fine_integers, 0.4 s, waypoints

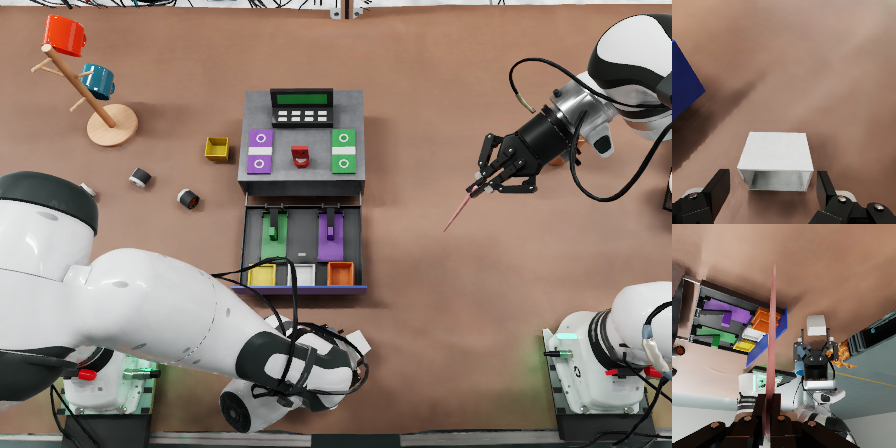R 237 -220 319, -38 68 -63, -87 -50 -1, 7. L -10 0 31, 34 -53 -78, -84 -54 1, 74. Camera -99 22 1033, 36 1 -93, 0 -100 -1
23700,-22040,31855,-21655,12492,10154,728,-977,-45,3090,23616,-12794,8340,7442

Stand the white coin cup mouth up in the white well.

23721,-22043,31857,-21659,12492,10168,0,-1061,-567,2336,23609,-12800,8471,7378
